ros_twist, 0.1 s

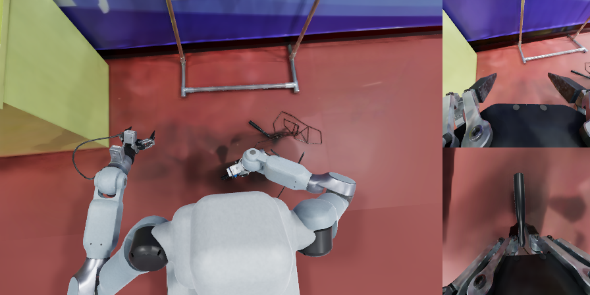R 229 -77 43, -5 17 -98, 94 34 1, 14. L 415 330 363, 77 -22 -60, -26 -97 2, 101. Camera 105 20 1434, 18 -2 -98, -8 -100 0

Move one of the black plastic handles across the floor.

right_twist: {linear: {x: -0.004, y: 0.079, z: -0.027}, angular: {x: 0.00, y: 0.00, z: 0.00}}
right_gripper: {position: 0.000}
left_twist: {linear: {x: 0.000, y: 0.000, z: 0.000}, angular: {x: 0.00, y: 0.00, z: 0.00}}
left_gripper: {position: 0.101}
